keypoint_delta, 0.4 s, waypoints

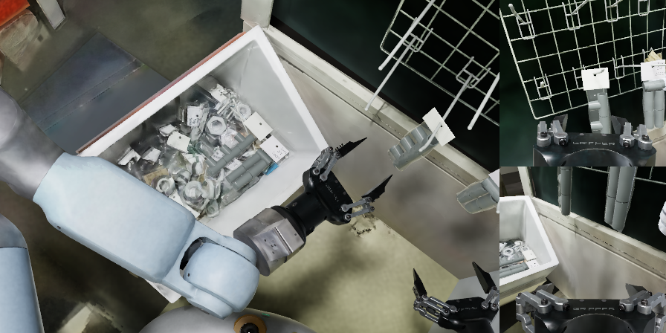R 334 944 82, -11 57 81, 99 2 11, 104. L 188 775 224, 76 24 61, 57 21 -80, 66. Camera 1520, 0 96 26, 100 0 0

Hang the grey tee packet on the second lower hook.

done
